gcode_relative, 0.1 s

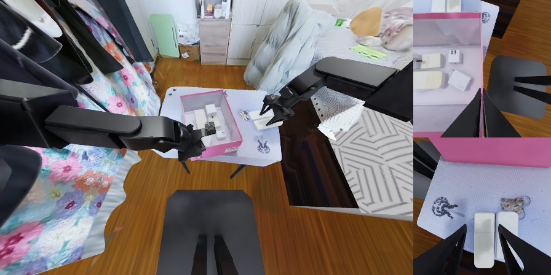R 547 -240 64, -11 40 -91, 97 26 0, 57. L 386 37 95, 11 -55 -82, -98 -19 -1, 2. Base. Camera 220 24 472, 49 0 -87, 0 -100 0

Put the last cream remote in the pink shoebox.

T1 G91 G1 X1.6 Y-3.3 Z-3.0 A0.0 B0.0 C-0.4 S57.4
T2 G91 G1 X0.0 Y0.0 Z0.0 A0.0 B0.0 C0.0 S0.0
